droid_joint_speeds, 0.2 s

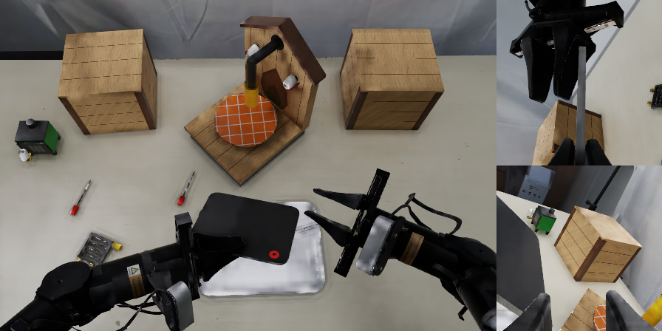R joints 3 66 -24 -75 -62 24, 231 -96 265, 48 87 -12, 79 -36 50, 29. L joints -32 58 -24 69 -42 9, 165 30 262, 33 -93 -18, -44 2 -90, 4. Camera 4 6 852, 45 0 -89, 0 -100 -1

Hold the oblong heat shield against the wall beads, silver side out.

[0.03, -0.12, 0.07, -0.09, 0.00, -0.58, 0.69, -0.02, -0.02, -0.02, 0.02, 0.03, -0.03, 1.00]
